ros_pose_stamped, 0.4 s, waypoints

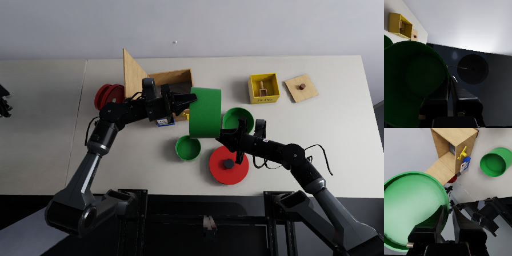R 207 -50 304, 39 86 -34, -65 -1 -76, 17. L 277 36 430, 34 -93 -12, 18 -6 98, 4. Camera -1 1 1031, 30 5 -95, 1 -100 -5
right_pose: {position: {x: 0.2072, y: -0.0501, z: 0.3040}, orientation: {x: -0.707, y: 0.411, z: 0.059, w: 0.573}}
right_gripper: {position: 0.0169}
left_pose: {position: {x: 0.2770, y: 0.0363, z: 0.4304}, orientation: {x: 0.724, y: 0.183, z: 0.067, w: 0.662}}
left_gripper: {position: 0.0038}

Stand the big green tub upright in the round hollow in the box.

right_pose: {position: {x: 0.2157, y: -0.0995, z: 0.2857}, orientation: {x: -0.725, y: 0.425, z: 0.032, w: 0.541}}
right_gripper: {position: 0.0174}
left_pose: {position: {x: 0.2801, y: 0.0320, z: 0.4218}, orientation: {x: 0.749, y: 0.159, z: 0.075, w: 0.639}}
left_gripper: {position: 0.0000}
